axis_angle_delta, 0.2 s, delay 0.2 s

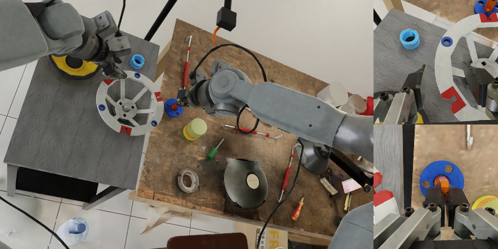R 552 -110 68, 24 0 -97, 3 -100 1, 6. L 577 89 110, 29 -57 -76, -87 -50 4, 41. Camera 82 235 926, 40 -37 -84, 11 -89 44

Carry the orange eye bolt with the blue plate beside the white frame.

right position: 0.2 0.2 -2.2; rotation: 0.80 -0.32 -0.51 0.7; gripper: 2.6
left position: 0.0 0.0 0.0; rotation: -0.75 -0.36 0.56 0.1; gripper: 4.2
